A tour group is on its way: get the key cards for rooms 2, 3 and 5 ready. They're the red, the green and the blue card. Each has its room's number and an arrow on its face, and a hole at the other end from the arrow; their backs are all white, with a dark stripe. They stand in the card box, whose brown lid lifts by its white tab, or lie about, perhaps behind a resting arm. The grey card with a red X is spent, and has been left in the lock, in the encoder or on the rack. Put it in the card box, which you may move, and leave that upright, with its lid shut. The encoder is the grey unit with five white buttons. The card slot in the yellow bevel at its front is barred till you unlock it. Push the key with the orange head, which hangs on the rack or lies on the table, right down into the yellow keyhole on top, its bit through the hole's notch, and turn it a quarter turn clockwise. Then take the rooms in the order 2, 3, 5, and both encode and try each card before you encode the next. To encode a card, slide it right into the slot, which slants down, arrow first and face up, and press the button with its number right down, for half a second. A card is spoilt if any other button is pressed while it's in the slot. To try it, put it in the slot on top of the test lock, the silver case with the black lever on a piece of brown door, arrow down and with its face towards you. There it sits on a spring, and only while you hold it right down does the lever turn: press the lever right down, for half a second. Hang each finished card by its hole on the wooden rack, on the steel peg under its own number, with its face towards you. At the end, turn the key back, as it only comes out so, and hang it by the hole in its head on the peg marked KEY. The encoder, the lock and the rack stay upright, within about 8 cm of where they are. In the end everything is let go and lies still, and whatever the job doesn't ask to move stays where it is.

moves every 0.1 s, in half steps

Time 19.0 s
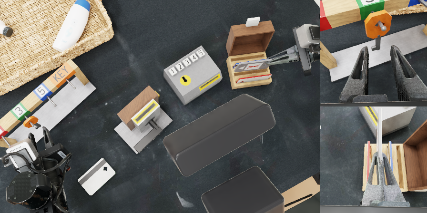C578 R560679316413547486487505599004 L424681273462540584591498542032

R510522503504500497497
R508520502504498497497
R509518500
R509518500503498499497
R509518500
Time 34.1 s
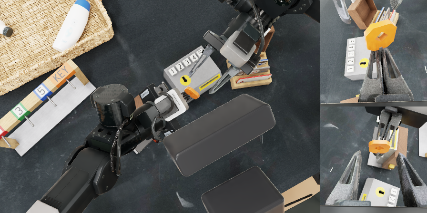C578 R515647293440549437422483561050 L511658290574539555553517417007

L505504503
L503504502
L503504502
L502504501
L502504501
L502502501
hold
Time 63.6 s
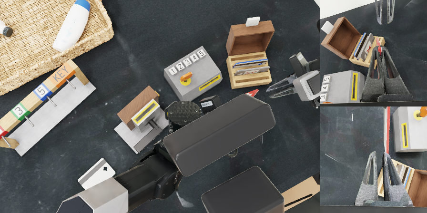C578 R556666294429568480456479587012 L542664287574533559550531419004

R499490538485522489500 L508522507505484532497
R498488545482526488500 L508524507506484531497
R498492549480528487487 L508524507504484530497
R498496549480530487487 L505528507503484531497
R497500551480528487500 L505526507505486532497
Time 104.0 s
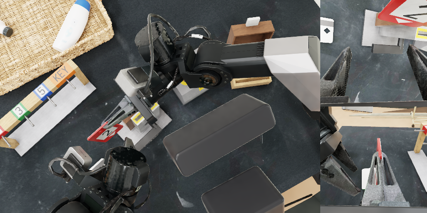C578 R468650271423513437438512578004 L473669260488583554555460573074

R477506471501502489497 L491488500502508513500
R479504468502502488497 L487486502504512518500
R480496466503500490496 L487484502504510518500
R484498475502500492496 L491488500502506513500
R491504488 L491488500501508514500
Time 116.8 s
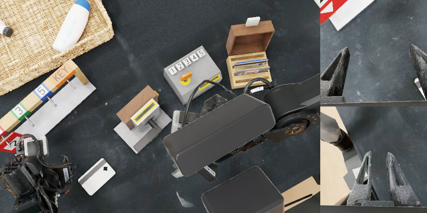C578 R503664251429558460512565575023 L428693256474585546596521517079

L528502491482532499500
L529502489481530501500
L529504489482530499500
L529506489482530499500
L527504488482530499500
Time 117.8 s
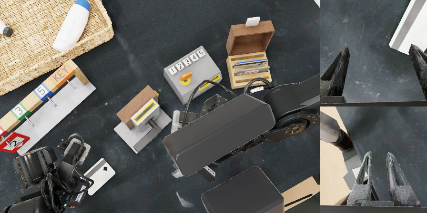C578 R503664251429558460512565575023 L442696248494597522588515456079

L527508485480530498500
L525508489482528499500
L516506493488518498500
L512504495489516499500
L512504495491518500500
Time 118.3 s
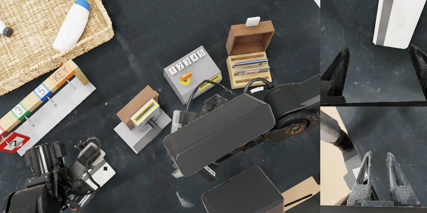C578 R503664251429558460512565575023 L446698244499599510578507438079

L515506494491516500500
L512504495491514500500
L513502493489516499500
L513502493491516500500
L511502497494512499500
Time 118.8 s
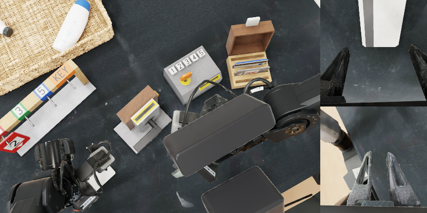C578 R503664251429558460512565575023 L449699242500600502569501428079

L506502501496506500500
hold
hold
hold
hold
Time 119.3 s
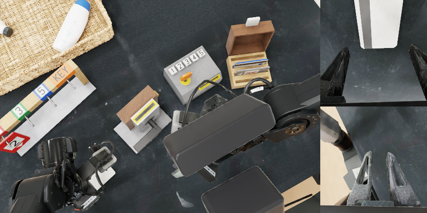C578 R503664251429558460512565575023 L449699242500600500568500427079

hold
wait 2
L499514490498498499500
L500530479494498499500
L500534488496498500500
L498532503502500501500
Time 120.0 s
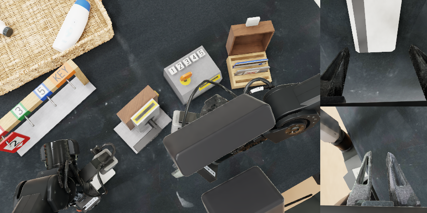C578 R503664251429558460512565575023 L450703241500600499568500427079

L498524508
L498520499
L499512497498498499460
L497506496498498499460
L497504498500500500460
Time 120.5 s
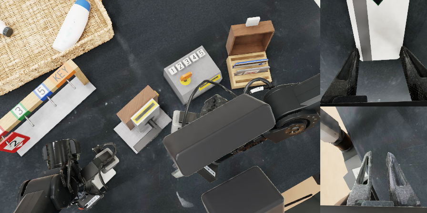C578 R503664251429558460512565575023 L450706242501600500568499427054

L496504500502498501460
L496504500502498501460
L496504500502498501460
L496492507503498502490
L496480511505500503490
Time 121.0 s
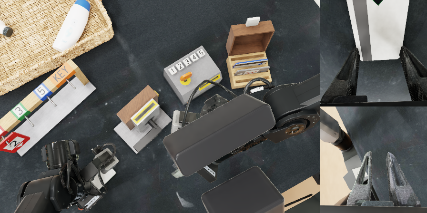C578 R503664251429558460512565575023 L449706242500600501568501427054

L497454505502500501490
L502432497
L503448499
L501474503
L502490501
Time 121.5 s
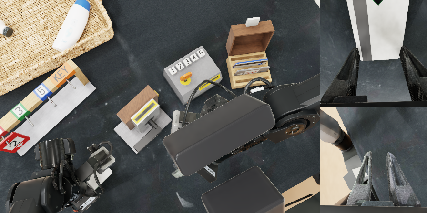C578 R503664251429558460512565575023 L449697242500600501568501427054

L503494499
L503494499
L503496499
hold
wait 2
L517492503507500499490
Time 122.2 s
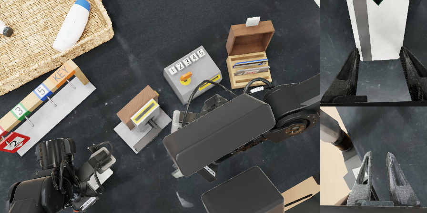C578 R503664251429558460512565575023 L450697242500600502568501427054

L533484502516500500490
L550474501529502498490
L560466499537504495490
L564462497541504496490
L564464497541502496490
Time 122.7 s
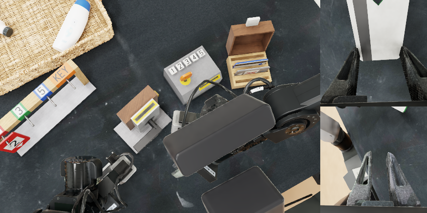C578 R503664251429558460512565575023 L463691243502596528568519429054

L564466497540504495490
L562466496541504493490
L560466495541504493490
L557470493536504493490
L538482494522504494490
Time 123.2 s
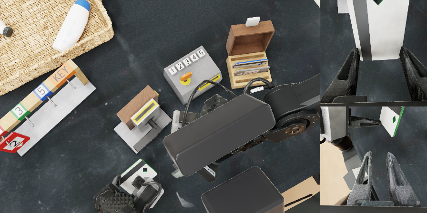C578 R503664251429558460512565575023 L478683243507582557568538437054

L531486494519504495490
L529484498521500496490
L531484494519502495490
L525488496515502497490
L515494497508502498490
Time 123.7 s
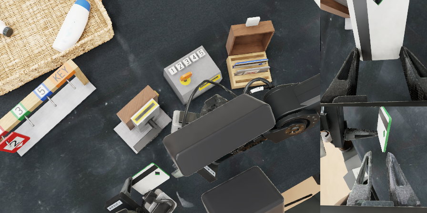C578 R503664251429558460512565575023 L484678243510572569569545443053

L523492497511502497490
L532484495518500496490
L524490493513502498490
L512504495
L501504498
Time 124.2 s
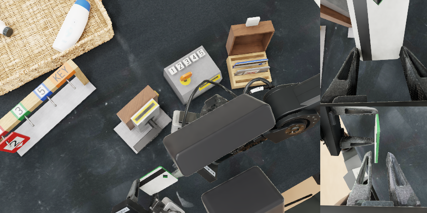C578 R503664251429558460512565575023 L488676242512565575570548447053

hold
hold
hold
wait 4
R489506499499498497500
R481510496
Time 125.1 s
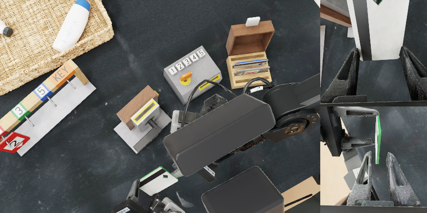C578 R502663251429558460511566575023 L488676242512565575570548447053

R480512495501498498500
R484514496502498497500
R487512495
R489512491501498498500
R490514490500496500500
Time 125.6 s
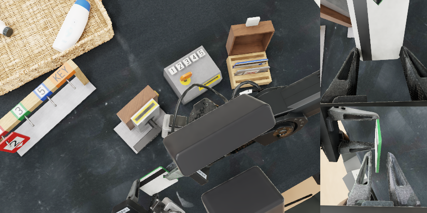C578 R499666250431560459511565575023 L488676242512565575570548447053

R489512491
R492508493
R495506497
R497504498498500499477
R497502501500500500477
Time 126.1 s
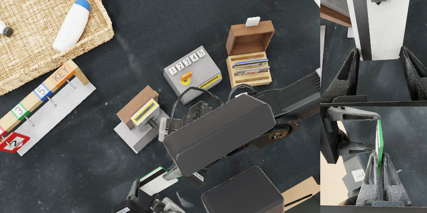C578 R498667249432559458510565575007 L488676242512565575570548447053

R497500501500500500489
hold
hold
hold
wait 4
L500500500500500500515
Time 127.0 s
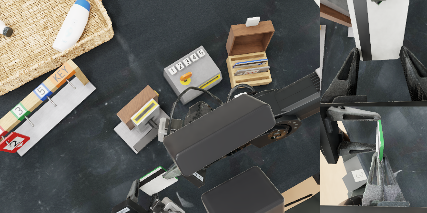C578 R498667249432559458510565575004 L488676242511565575570548447054

L500500500500500500515
L500500500500500500513
hold
hold
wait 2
L498494495
